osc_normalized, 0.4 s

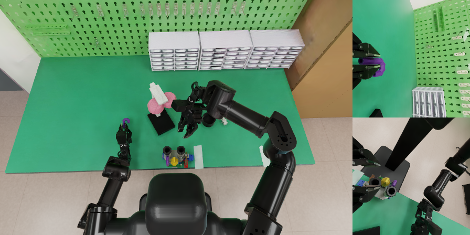R 409 -37 327, -51 38 -77, 80 52 -28, 38. L 561 311 74, 96 19 -21, 18 -98 -8, 14. Camera 28 -7 1248, 45 0 -89, 0 -100 0

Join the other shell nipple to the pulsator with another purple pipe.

[0.001, -0.001, 0.003, 0.000, 0.000, 0.000, 0.28, -0.168, -0.232, 0.156, 0.257, -0.066, -0.132, 1.00]
